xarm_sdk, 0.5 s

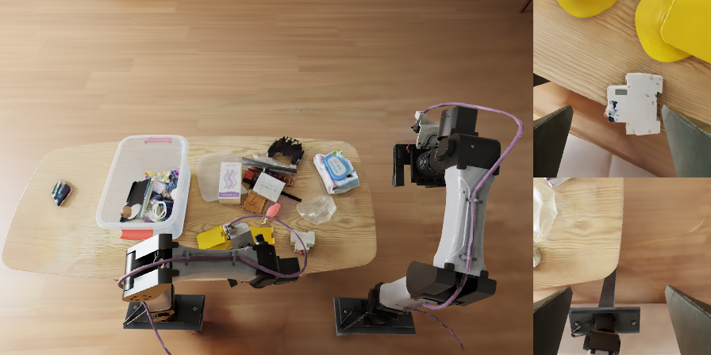R 278 -361 302, 45 -1 -89, -1 -100 0, 87. L 117 78 77, 53 32 -79, 48 -88 -4, 85. Camera -129 11 961, 53 1 -85, 2 -100 0
right.set_servo_cartesian([277.7, -360.5, 302.0, 179.8, -26.9, -0.3])
right.set_gripper_position(850)
left.set_servo_cartesian([116.8, 78.4, 77.2, -177.1, -37.9, 26.8])
left.set_gripper_position(827)

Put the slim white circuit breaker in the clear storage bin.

right.set_servo_cartesian([277.6, -360.3, 302.1, 179.9, -26.9, -0.3])
left.set_servo_cartesian([116.9, 66.0, 71.0, -178.5, -40.2, 27.5])
left.set_gripper_position(824)
